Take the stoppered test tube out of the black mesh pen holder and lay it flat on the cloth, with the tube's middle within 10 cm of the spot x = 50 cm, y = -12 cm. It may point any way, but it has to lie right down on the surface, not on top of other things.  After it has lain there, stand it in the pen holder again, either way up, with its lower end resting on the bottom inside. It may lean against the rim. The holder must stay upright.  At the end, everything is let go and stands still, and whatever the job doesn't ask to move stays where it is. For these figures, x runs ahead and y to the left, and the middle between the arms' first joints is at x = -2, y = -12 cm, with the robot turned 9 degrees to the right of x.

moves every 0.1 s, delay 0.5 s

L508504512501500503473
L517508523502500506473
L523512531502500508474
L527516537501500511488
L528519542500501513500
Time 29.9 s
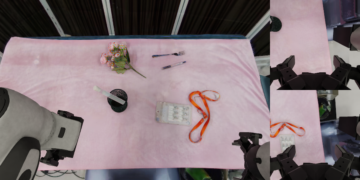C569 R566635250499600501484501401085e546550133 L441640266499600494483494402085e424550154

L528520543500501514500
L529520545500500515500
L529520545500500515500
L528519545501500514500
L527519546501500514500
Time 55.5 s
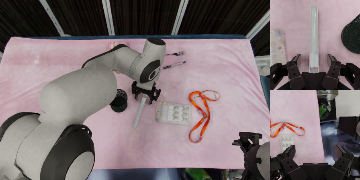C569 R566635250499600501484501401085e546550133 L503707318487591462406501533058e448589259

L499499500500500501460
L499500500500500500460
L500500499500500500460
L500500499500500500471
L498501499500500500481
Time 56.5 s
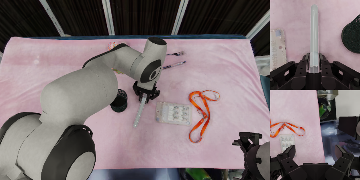C569 R566635250499600501484501401085e546550133 L503706319487591462406500533020e448589258

hold
L496485501501499500490
L494470502503497499490
L489449504509493497490
L483431505514490496490
L478423500518487494490
L474422492520486494490
L472429485521485494490
L471437481521484495490
L471444479521484496490
L472448479521484496490
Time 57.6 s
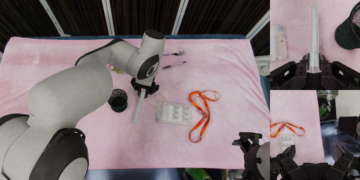C569 R566635250499600501484501401085e546550133 L500693325491596472403498526020e445580252

L472452481522484497490
L471453482522484498490
L469457484522484499490
L467460486523484500490
L466465489524484502490
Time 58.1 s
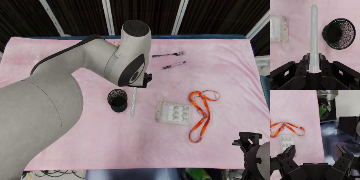C569 R566635250499600501484501401085e546550133 L491670326498600499400498508020e439558233

L466469491524484503490
L467476492523485504490
L468481494522486504490
L475488494515490503490
L479495497511493501490
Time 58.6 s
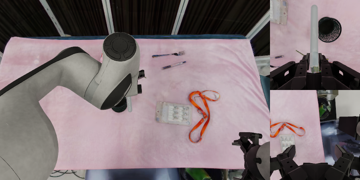C569 R566635250499600501484501401085e546550133 L483654325496596527401499487020e437548213

L483499500508495501490
L484501502507496501490
L487502502506496501490
L490503502505497500490
L492504502505498499490
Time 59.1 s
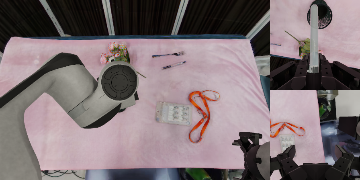C569 R566635250499600501484501401085e546550133 L474648326484587547404498471020e436545203

L493506502504498499490
L493507502504498499490
L496507501
L499506500
L500505499
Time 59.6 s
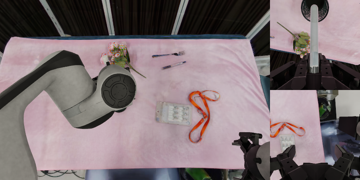C569 R566635250499600501484501401085e546550133 L469647328479582553406498466020e436545203

L501504499
L501504499
L501504498
L501504498
L501504498
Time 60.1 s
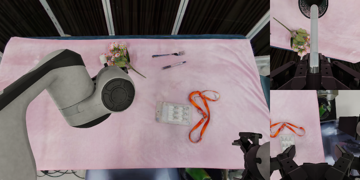C569 R566635250499600501484501401085e546550133 L467648329477581555407498464020e436545204

L501504498
L501504498
L500504498
L500503498
hold
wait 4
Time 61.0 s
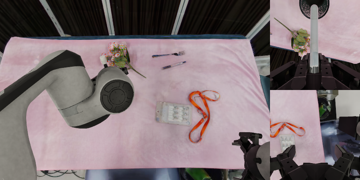C569 R566635250499600501484501401085e546550133 L467649329479581555407500464020e436545204

hold
L500514500
L500529499
L500536498
L502545497
L502545497
L502541497
L502528499
